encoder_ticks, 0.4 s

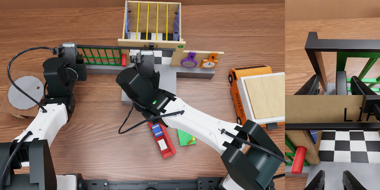R joints 49 101 67 -7 38 34, 386 30 163, 85 4 -52, 0 -100 -7, 22. L joints 2 89 40 22 4 4, 439 258 141, 89 -3 -46, -4 -100 -2, 34. Camera 32 31 893, 33 0 -94, -2 -100 0
2604,3201,2810,1963,2481,2430,22,2074,3064,2508,2296,2090,2095,34

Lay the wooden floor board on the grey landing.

2515,3032,2695,1903,2310,2369,22,2072,2964,2456,2242,2112,2095,41
